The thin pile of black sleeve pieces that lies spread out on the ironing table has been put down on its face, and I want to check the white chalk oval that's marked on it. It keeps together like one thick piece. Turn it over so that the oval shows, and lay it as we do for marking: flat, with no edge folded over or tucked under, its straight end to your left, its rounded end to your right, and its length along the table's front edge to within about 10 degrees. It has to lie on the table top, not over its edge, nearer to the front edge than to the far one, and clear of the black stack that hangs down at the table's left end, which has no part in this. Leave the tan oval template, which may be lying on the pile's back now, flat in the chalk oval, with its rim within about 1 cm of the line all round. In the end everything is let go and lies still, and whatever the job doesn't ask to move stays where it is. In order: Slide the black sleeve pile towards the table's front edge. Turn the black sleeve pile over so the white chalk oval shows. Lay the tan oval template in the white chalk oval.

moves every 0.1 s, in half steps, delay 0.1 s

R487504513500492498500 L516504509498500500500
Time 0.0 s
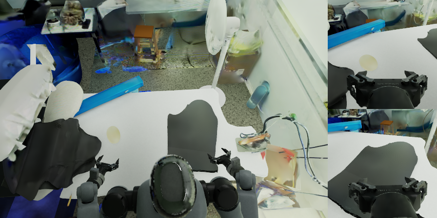C559 R573813355468559574593503538103e586771212 L409809344514557581598503481102e418763196

R474508529498486496500 L531506520494500502500
R449516553497474490489 L564508540490500503489e444526539
R430522574499464486489e633518618 L585510555488498503489e356484570
R423522584499458486485e642508649 L603510558486502503484
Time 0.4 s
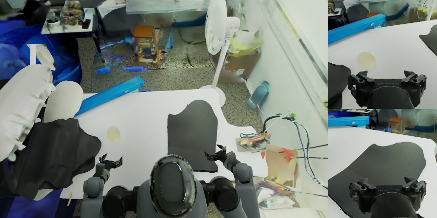C559 R565815363461562568587499550097e597774223 L416812349511562578599503484096e409765203

R423528580495458486490 L603522552482502505490e279446681
R425524582497458486487 L609528547480502507486e323480724
R425524584497458486491e581484687 L612532541477500509490e384524742
R431526586497460484487e557478692 L612532533479500509486e446556731
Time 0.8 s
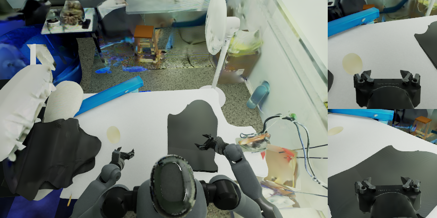C559 R548820379448567553567494574081e619776256 L435815360510570571599502485079e377761233

R433526586497460482490 L611534529481502509491e498576710
R429524586497460484486 L615536521484502507487e539592681
R431520590499462486491 L617532517488502505491e572598646
R427520590499462488487 L614532505490502503487
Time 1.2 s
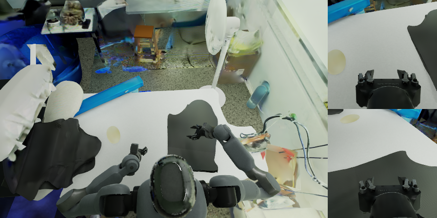C559 R533825395443575534541489591066e622775293 L457821365506579562599504486064e376776270

R425522590497462486491 L602536498490500503491
R425522590497462486486 L605536492490500501487e527474662
R425522590497462486490 L601536492490498501491e494328798
R431528588497460484485 L582544495491498510486e538304801
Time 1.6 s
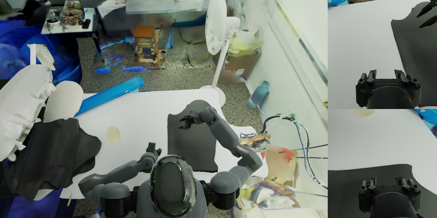C559 R517830411443581516511488599051e606774324 L481827363508583555599501485049e392784296

R431530588495456484490 L581558493489496513490e598342746
R449552581497472490492 L562570494495496514493e605418650
R465572576498492494500 L544570499501500510500
R493576546496500496500 L525566483
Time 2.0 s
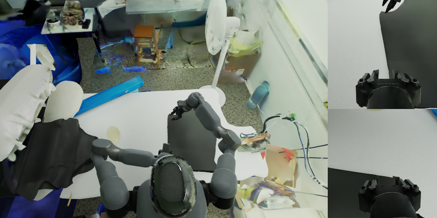C559 R504838428448585501484489598038e583767347 L497838361503586551599505486037e404761335

R498556526e453484523 L515546489
R505530514e481488513 L502524494e510496509
R508512504 L502508496e505488510
L500498504
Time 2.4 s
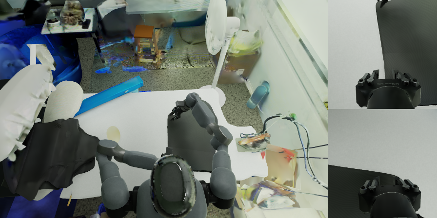C559 R503847432449586500484491598037e573766351 L500846358502586550599506486036e409765336

hold
hold
R500506500 L504508500
R502514500 L506518500
R504520500 L504520498
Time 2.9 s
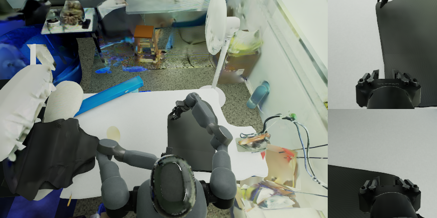C559 R503848433449586500484491598037e573766352 L500847359502586551599506486036e410764337

R504522498 L500520498e511482517
R502522496 L500520500e513476521
R500522496 L500518506
R500520498 L498518502
